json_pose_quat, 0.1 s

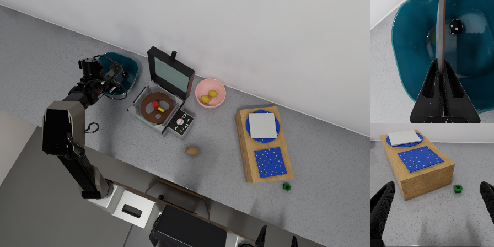R 131 -337 205, 99 4 -11, 4 -100 -1, 100. L 457 506 145, 66 26 -71, -27 -80 -54, 6. Camera 204 38 907, 22 9 -97, 38 -92 0
{"right": {"position": [0.131, -0.337, 0.205], "rotation": [0.015, -0.746, -0.013, -0.666], "gripper": 0.100}, "left": {"position": [0.457, 0.506, 0.145], "rotation": [0.224, -0.895, 0.228, -0.312], "gripper": 0.006}}

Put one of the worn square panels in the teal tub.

{"left": {"position": [0.458, 0.507, 0.113], "rotation": [0.215, -0.900, 0.229, -0.302], "gripper": 0.000}}
